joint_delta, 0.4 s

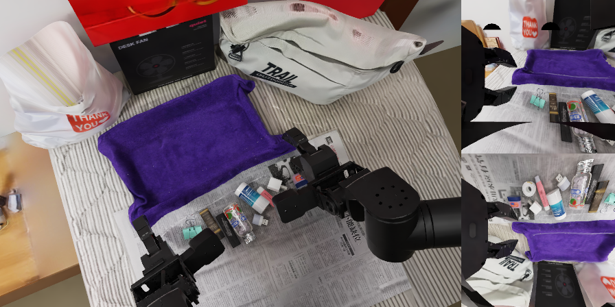R joints -14 -36 71 -106 37 61 21, 397 -133 64, 61 3 -80, 79 6 61, 57. L joints 7 39 -49 -114 -47 64 -18, 348 232 66, 65 15 -74, -73 -14 -67, 57. Camera 192 100 961, 27 -11 -96, -39 -92 -1

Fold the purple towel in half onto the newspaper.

R500502499494499495499501 L502498499494501496503501
